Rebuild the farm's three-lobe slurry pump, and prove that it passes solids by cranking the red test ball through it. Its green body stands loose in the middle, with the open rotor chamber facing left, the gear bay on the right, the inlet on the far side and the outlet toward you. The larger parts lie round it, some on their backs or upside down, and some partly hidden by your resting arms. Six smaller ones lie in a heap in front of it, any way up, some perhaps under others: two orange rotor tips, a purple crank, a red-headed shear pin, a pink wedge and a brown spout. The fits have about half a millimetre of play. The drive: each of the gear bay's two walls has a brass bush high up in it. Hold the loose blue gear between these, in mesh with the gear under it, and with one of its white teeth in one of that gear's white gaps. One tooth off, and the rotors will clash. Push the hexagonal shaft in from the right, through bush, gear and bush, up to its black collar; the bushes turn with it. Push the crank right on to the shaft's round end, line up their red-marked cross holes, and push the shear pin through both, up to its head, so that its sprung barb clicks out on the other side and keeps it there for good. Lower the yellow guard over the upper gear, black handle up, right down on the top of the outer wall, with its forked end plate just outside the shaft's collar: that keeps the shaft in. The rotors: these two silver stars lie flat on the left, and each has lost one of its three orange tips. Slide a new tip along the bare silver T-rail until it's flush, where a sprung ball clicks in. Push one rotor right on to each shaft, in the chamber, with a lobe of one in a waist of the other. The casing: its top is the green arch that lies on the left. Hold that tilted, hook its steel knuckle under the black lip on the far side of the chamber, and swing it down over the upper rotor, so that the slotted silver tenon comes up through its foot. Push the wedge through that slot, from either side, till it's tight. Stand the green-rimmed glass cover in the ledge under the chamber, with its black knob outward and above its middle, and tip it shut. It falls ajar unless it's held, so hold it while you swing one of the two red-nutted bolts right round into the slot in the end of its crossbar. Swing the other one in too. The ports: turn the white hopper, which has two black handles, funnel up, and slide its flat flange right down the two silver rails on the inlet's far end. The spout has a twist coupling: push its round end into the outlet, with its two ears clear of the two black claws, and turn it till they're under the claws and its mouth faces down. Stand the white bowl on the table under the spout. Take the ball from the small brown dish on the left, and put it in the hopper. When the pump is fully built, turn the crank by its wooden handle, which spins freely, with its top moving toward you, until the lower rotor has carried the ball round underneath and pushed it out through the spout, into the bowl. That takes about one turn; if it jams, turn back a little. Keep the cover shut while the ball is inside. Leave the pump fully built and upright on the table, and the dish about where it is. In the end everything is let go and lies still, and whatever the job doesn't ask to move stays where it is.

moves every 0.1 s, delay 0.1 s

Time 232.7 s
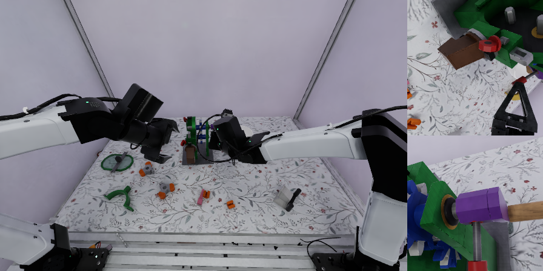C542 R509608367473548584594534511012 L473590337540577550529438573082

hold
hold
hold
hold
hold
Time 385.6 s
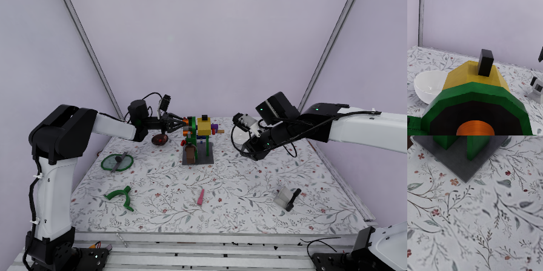C542 R534602341462582542572497570048 L478599380600502502503478403026

L503500502
L503500502
L502500501
hold
hold
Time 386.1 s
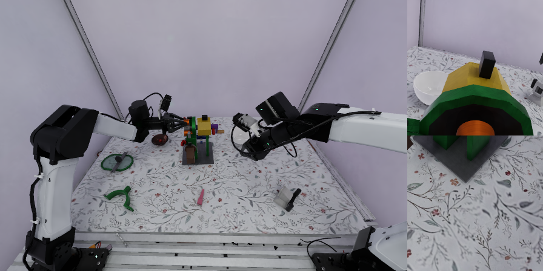C542 R534602341462582542572497570048 L479599380600501503503476403026

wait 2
L501500501
L504501501
L506500501
L509500501
L509500501
L510500502
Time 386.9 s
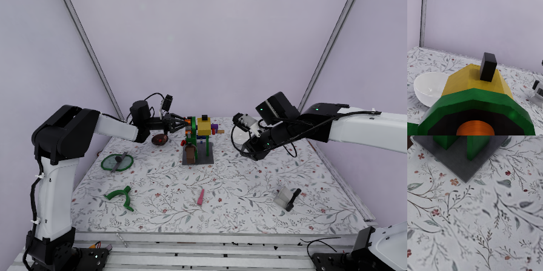C542 R534602341462582542572497570048 L481600380600501504504476403026

L507500502
L505500502
L503500501
L503500501
L503500501
L502500501
L502500501
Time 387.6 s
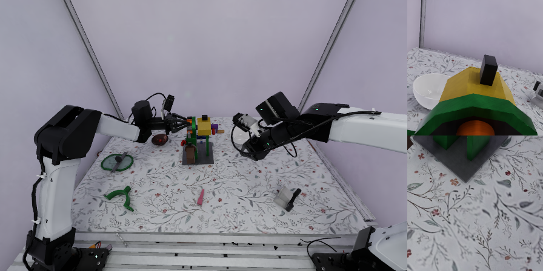C542 R534602341462582542572497570048 L482600380600501504504477403026

L502500500
L502500500
L502500500
L502500500
L502500500
L502500500
L501500500500500500526
L500500500500500500526
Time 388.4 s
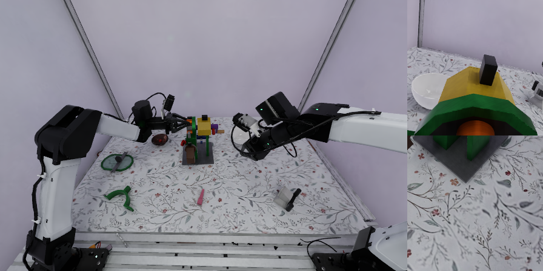C542 R534602341462582542572497570048 L482600380600501503503476403027

L500500500500500500524
L496502502
L493504504
L493504504
L494504503
L495503502
L495503502
L495504502
L496503501
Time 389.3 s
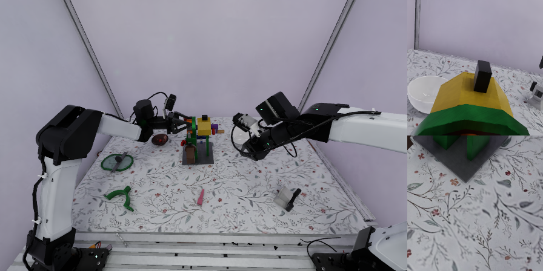C542 R534602341462582542572497570048 L484599379600501502502477403051

L497503501
L499503499
L500503498
L500503498
L500502499
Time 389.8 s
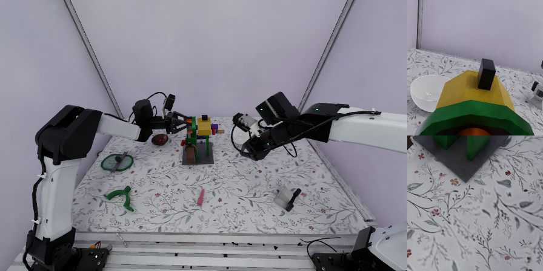C542 R534602341462582542572497570048 L483599380600501503503477403051

hold
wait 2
L486500499
L472501499
L461502495496496502500
L458497490494493503500
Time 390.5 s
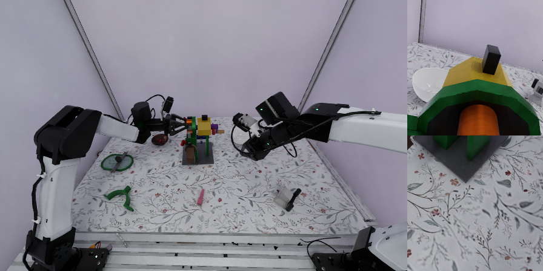C542 R534602341462582542572497570048 L479603380600503505505472404051

L466491480492490505500
L475481476493489506500
L479480478493487508500
L479488482491485510500
L476498484488484513500
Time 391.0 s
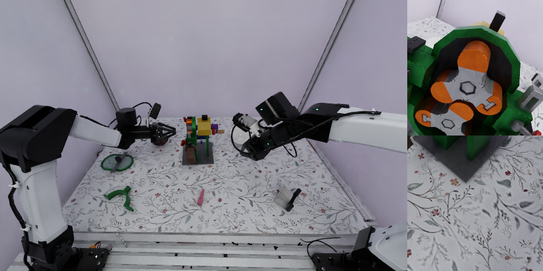C542 R534602341462582542572497570048 L465606372597514519523455414051

L475504484486484515500
L474506483485485516500
L474506481485486517500
L473508480485487519500
L473510478485488520500
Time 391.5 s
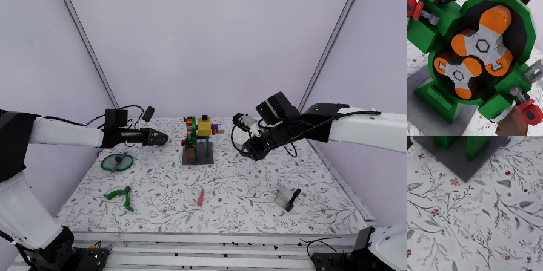C542 R534602341462582542572497570048 L457609366589535530545446429051

L473511476484489521500
L473510476485490521500
L473508477485492522500
L473504479486493522500
L473500481488495523500
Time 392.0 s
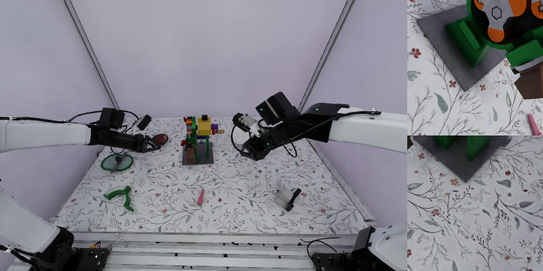C542 R534602341462582542572497570048 L447617356571565528569446452051

L474498480488496523500
L474498478488498523500
L475498477488499524500
L476499476488501524500
L476500476487502524500
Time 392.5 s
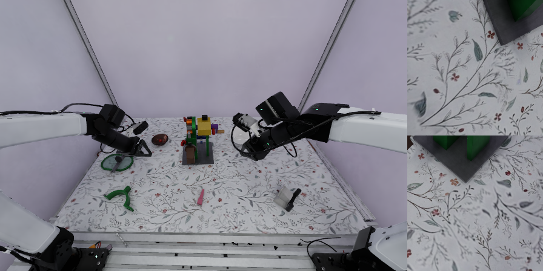C542 R534602341462582542572497570048 L436620350548586517585460466051

L477502476486503524500
L476505476484504524500
L476508475483505525500
L475508474483506524500
L482502481488505518500
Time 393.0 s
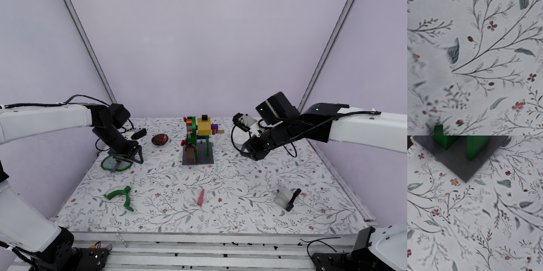C542 R534602341462582542572497570048 L429622343525597500593477470051

L483500482490506516500
L485498485491506515500
L487498487491507514500
L491498490493506510500
L492497491494506509500
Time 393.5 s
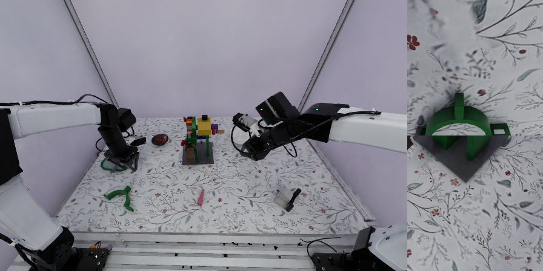C542 R534602341462582542572497570048 L423625337506599486595490469051

L493496492494505508500
L493496492494506508500
L493496492494506508500
L493496492494506508500
L494495492494506508500
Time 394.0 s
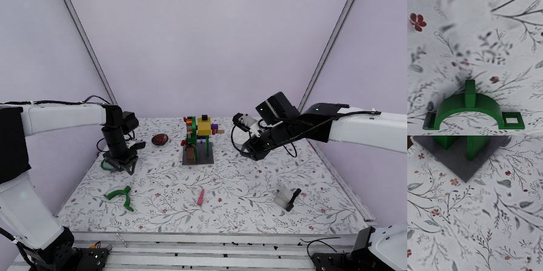C542 R534602341462582542572497570048 L420626335497598479594496467051

L496495495496505506500
L498494496497504504500
L499493497498504502500
L500493498499503502500
L501493499499503501500
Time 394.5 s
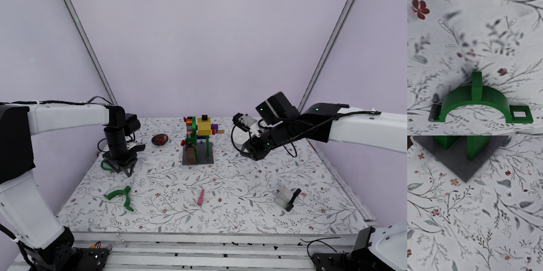C542 R534602341462582542572497570048 L418627333492597476594499465051

L501493499499503501500
L501494499499503501500
L500496498
L500499498
hold
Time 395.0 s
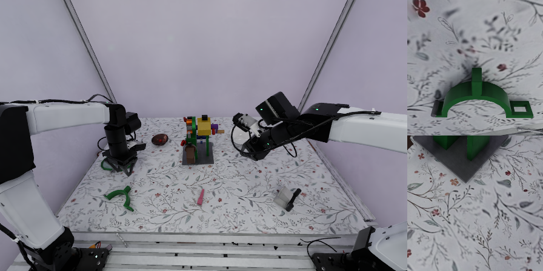C542 R534602341462582542572497570048 L419625333490596475593500463051

hold
hold
hold
L500512500500500499492
L499524498500500499492
L498536497500500499494
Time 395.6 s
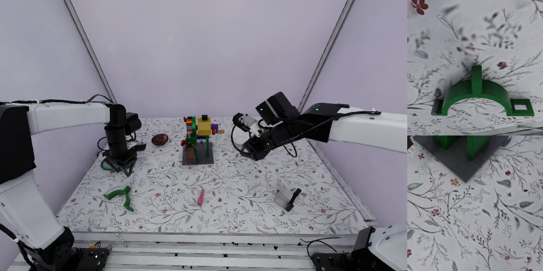C542 R534602341462582542572497570048 L419626333490596475593500462044

L498542494
L499533498
L500528500503499498500
L500525501503499498500
L500523498
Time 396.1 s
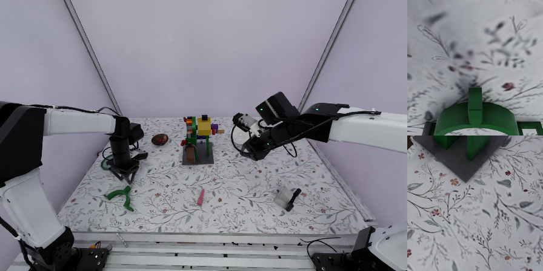C542 R534602341462582542572497570048 L418637331489596474592500462043

L499522496
L499519496
L498517495
L498513496
L498513495
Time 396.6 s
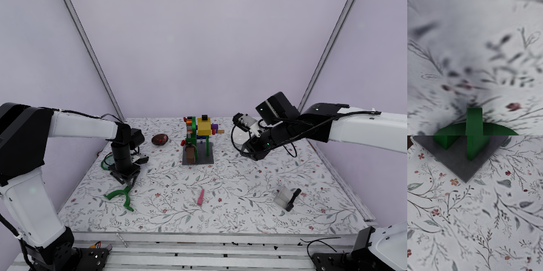C542 R534602341462582542572497570048 L418642330490596474592500461043

L498513495
L497514493
L497514493
L498511495
L498508497
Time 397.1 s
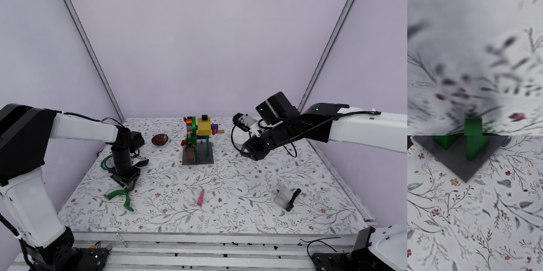C542 R534602341462582542572497570048 L417645328490596474592500461043

L498506497
L498506497
L498506496
L498505496
L498504496
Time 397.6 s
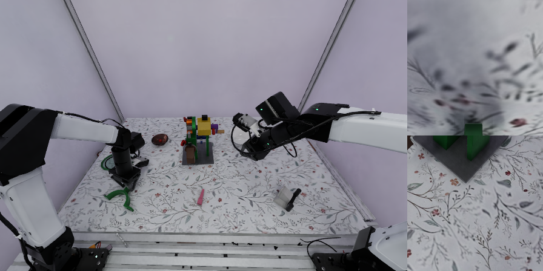C542 R534602341462582542572497570048 L417646328490596475592500461043

L499502498
hold
hold
hold
hold
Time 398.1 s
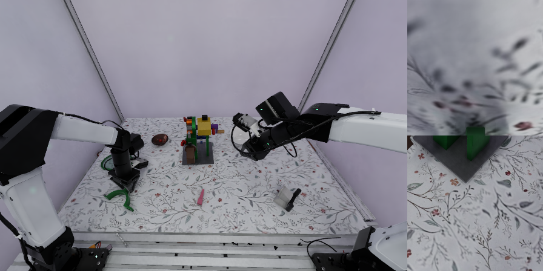C542 R534602341462582542572497570048 L417647328490596475592500462043

hold
L500500500500500500460
L500500500500500500460
L500500500500500500475
L500500500500500500490
L500500500500500500490
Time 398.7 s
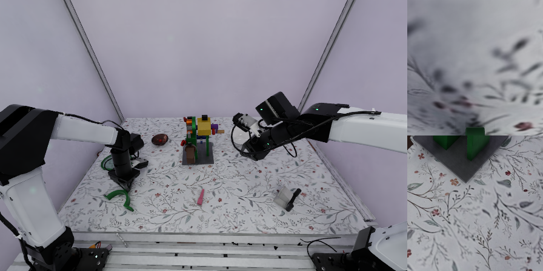C542 R534602341462582542572497570048 L416647328490596475592500462012

L500500500500500500490
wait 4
L500485500
L500471500
L508458506503503494490
L516448516507505489490
L525448525511508482490
L529454526511510479490
L531461524511511477490
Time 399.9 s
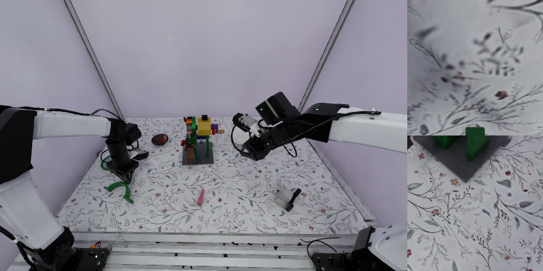C542 R534602341462582542572497570048 L421634333500598482590492457012

L532463524511512476490
L534461527512512475490
L537458531514513474490
L538456532515513474490
L539456531516513473490
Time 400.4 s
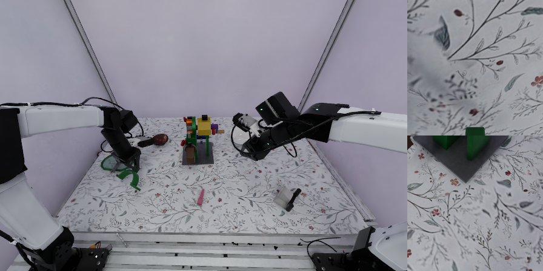C542 R534602341462582542572497570048 L431626342522597490580476445012

L539456531516513473490
L539456533517513472490
L540455535517513472490
L540456535517513471490
L541458535516513471490
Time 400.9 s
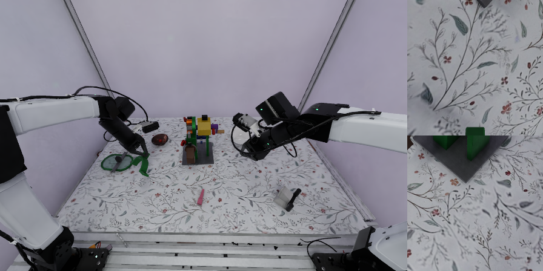C542 R534602341462582542572497570048 L441614351547588499564465431012

L541460534515513471490
L541460534516513471490
L541457534517514471490
L540454534517514471490
L540452534518514470490
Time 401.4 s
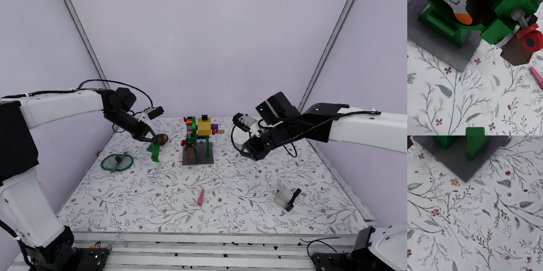C542 R534602341462582542572497570048 L451606360567574502547460421012

L539452533517514470490
L539452531517514470490
L539451530517514470490
L539449529518515469490
L539448527518515469490
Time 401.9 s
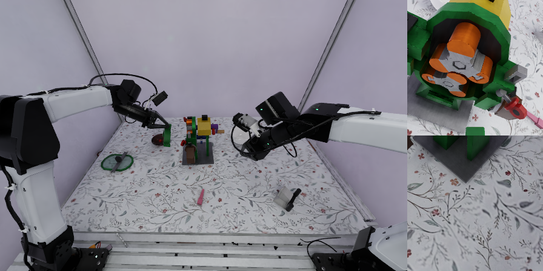C542 R534602341462582542572497570048 L463596373586551502525462411012

L540446525518516469490
L531455516514513476490
L523463506510510482490
L516471498507508488490
L512474496506506490490
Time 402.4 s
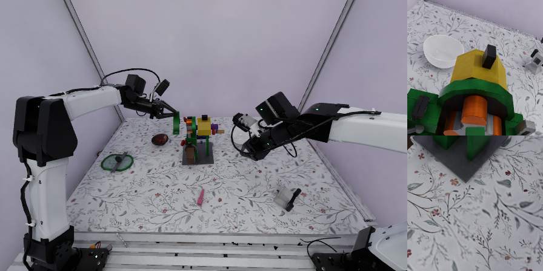C542 R534602341462582542572497570048 L470589382594533500511470405012

L510477496505506492490
L510479495504505493490
L508482495503505494490
L506486497503503496490
L503489499502502497490
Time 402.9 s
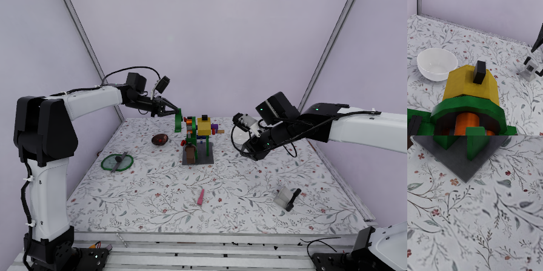C542 R534602341462582542572497570048 L473584381596526497504472404012

L500495500
L499498500
hold
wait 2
L507503501
L514505501
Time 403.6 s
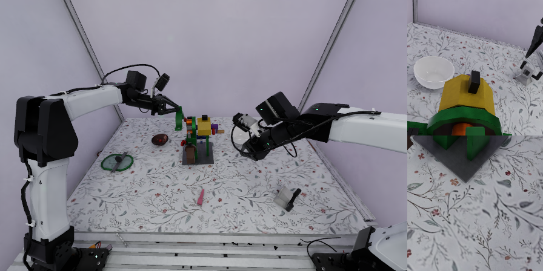C542 R534602341462582542572497570048 L473583381597525496503473404012

L517506501
L518509502499499501490
L514513504498498502490
L510517506497497503490
L508520507497496504490
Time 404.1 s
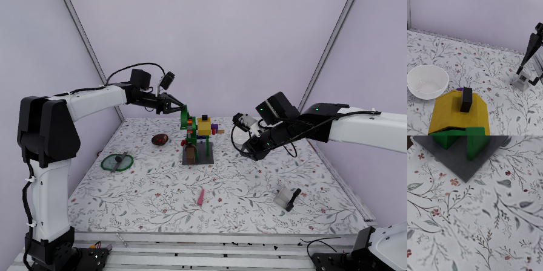C542 R534602341462582542572497570048 L479580379597522494500474403012

L506522508497496504490
L506525508497495504490
L506528508497495504490
L504530508497495504490
L503526508497495504490
